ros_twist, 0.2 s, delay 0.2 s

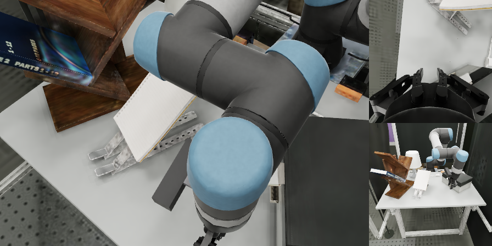R 641 131 112, -17 -13 -98, -97 -14 19, 40. Camera 839 263 675, -44 -43 -79, -63 77 -7

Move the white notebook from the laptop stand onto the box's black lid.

twist: {linear: {x: -0.010, y: -0.014, z: -0.001}, angular: {x: -0.17, y: -0.09, z: -0.35}}
gripper: {position: 0.040}
